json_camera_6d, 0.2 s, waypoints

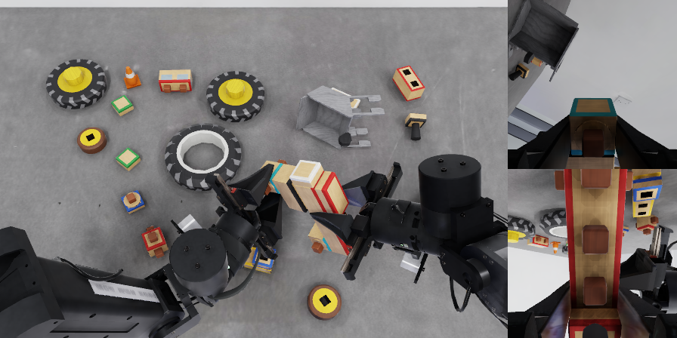R 95 52 623, -75 -12 65, -50 74 -45, 31. L 28 13 638, 51 -73 45, -43 -67 -60, 31. Camera 716, 1 -51 -86
{"right": {"position": [0.095, 0.052, 0.623], "rotation": [0.429, 0.661, 0.615, -0.503, 0.741, -0.445], "gripper": 0.031}, "left": {"position": [0.028, 0.013, 0.638], "rotation": [-0.742, -0.114, 0.660, -0.431, -0.674, -0.600], "gripper": 0.031}}

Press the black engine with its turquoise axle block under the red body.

{"right": {"position": [0.096, 0.051, 0.624], "rotation": [0.434, 0.665, 0.608, -0.508, 0.738, -0.444], "gripper": 0.000}, "left": {"position": [0.026, 0.010, 0.643], "rotation": [-0.749, -0.096, 0.656, -0.440, -0.668, -0.600], "gripper": 0.000}}
